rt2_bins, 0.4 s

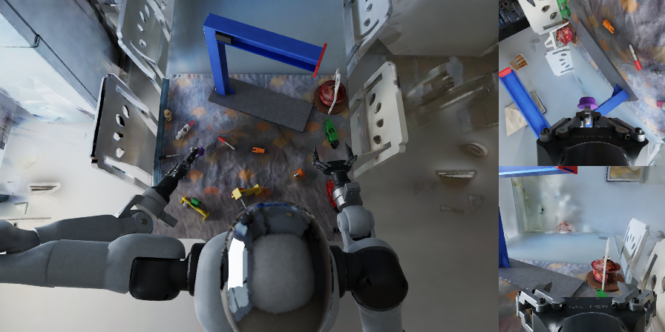R 423 -230 161, 95 13 -27, 14 -99 1, 102. L 358 214 235, 84 -47 -26, 7 57 -82, 10. Camera -8 28 1217, 31 1 -95, 2 -100 -1

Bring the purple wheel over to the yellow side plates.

0 128 128 128 128 128 128 0 126 129 126 144 112 109 255
